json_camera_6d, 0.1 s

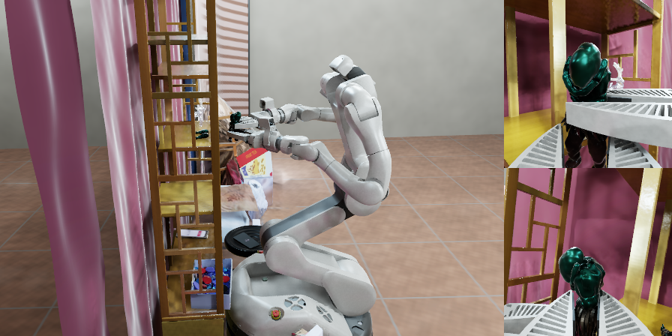R -74 -187 1907, -76 22 -61, -64 -39 66, 28. L -77 -155 1922, -78 -22 58, 62 -27 74, 51. Camera 1172, 0 -94 -34
{"right": {"position": [-0.074, -0.187, 1.907], "rotation": [0.092, -0.896, -0.434, -0.639, -0.388, 0.665], "gripper": 0.028}, "left": {"position": [-0.077, -0.155, 1.922], "rotation": [0.007, -0.938, -0.345, 0.621, -0.267, 0.737], "gripper": 0.051}}

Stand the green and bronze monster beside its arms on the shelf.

{"right": {"position": [-0.074, -0.189, 1.907], "rotation": [0.102, -0.894, -0.436, -0.636, -0.395, 0.663], "gripper": 0.000}, "left": {"position": [-0.077, -0.155, 1.922], "rotation": [0.007, -0.939, -0.345, 0.622, -0.266, 0.737], "gripper": 0.082}}
